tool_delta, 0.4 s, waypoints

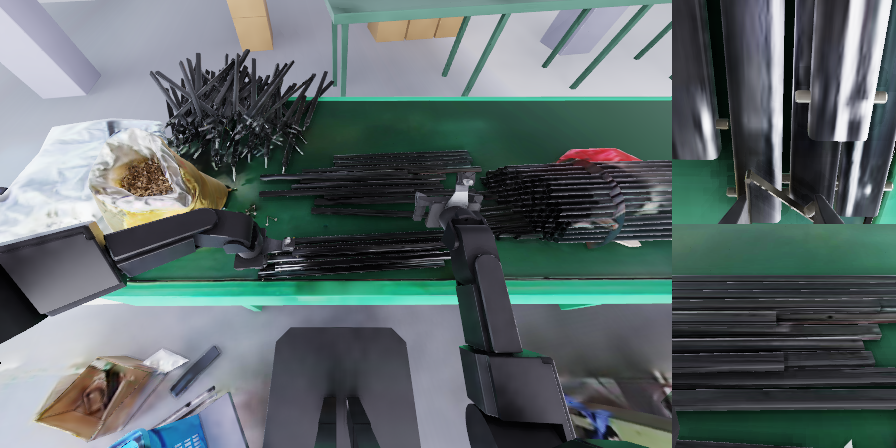R 264 441 339, 2 38 92, 100 -3 0, 99. L -204 558 208, 0 100 1, 8 1 -100, 27. Base. Camera 586, 0 87 50, 100 0 0

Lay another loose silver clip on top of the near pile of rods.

R500500500 L502502502500500500515 B500500500
